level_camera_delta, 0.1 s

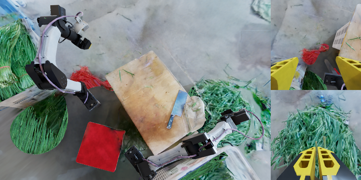R 647 930 92, 62 74 26, 40 -1 -92, 5. L -312 699 513, 27 91 32, 78 -1 -62, 93. Camera 898, 0 96 28, 100 0 0

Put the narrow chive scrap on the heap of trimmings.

R508529501501498497495 L500500500500500500501
